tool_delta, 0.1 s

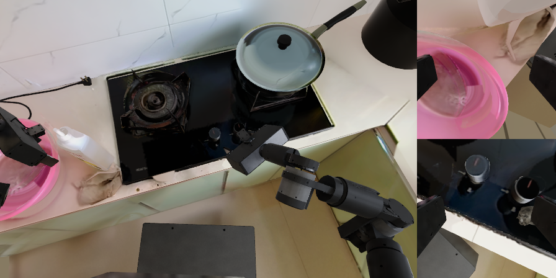R 78 730 281, -36 81 46, 77 -1 63, 78. L -482 647 226, 1 100 -3, 72 -3 -69, 86. Camera 832, -2 93 37, 100 2 0

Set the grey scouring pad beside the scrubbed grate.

R496512502500499500499 L500500500
